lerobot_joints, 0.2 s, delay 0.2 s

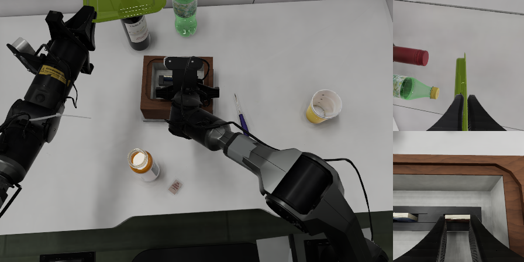R joints 48 131 -95 -46 44 81, 435 12 73, 64 -3 -77, -5 -100 0, 19. L joints -12 86 -57 16 -19 -110, 466 187 325, 95 -30 -13, 16 7 99, 3. Camera 97 7 862, 26 -1 -97, -4 -100 0
{"right_j1.pos": 47.6, "right_j2.pos": 131.2, "right_j3.pos": -95.4, "right_j4.pos": -46.3, "right_j5.pos": 43.9, "right_j6.pos": 81.4, "right_grip.pos": 20, "left_j1.pos": -12.4, "left_j2.pos": 85.9, "left_j3.pos": -57.4, "left_j4.pos": 15.5, "left_j5.pos": -18.8, "left_j6.pos": -109.7, "left_grip.pos": 4}

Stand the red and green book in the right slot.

{"right_j1.pos": 47.8, "right_j2.pos": 131.5, "right_j3.pos": -96.7, "right_j4.pos": -45.8, "right_j5.pos": 44.9, "right_j6.pos": 81.2, "right_grip.pos": 7, "left_j1.pos": -12.4, "left_j2.pos": 85.9, "left_j3.pos": -57.4, "left_j4.pos": 15.5, "left_j5.pos": -18.8, "left_j6.pos": -109.7, "left_grip.pos": 0}
